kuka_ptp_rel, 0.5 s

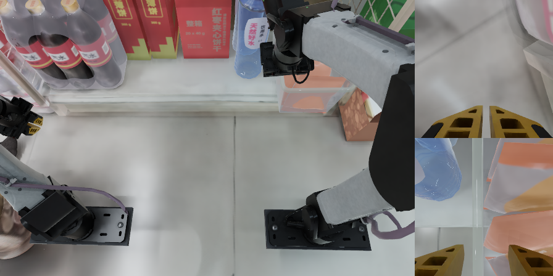R joints 16 87 60 -40 14 11, 344 -189 246, 44 -12 -89, 1 -99 14, 35. L joints 44 120 63 -29 14 -18, 277 466 75, 21 -13 -97, 86 -45 25, 4. Camera -93 -45 783, 43 4 -90, 2 -100 -3

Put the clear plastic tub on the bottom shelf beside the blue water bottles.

R: PTP_REL {A1 -0.84, A2 -10.88, A3 0.76, A4 -10.48, A5 -0.99, A6 -0.76}
R: GRIP(36.3)
L: GRIP(3.6)
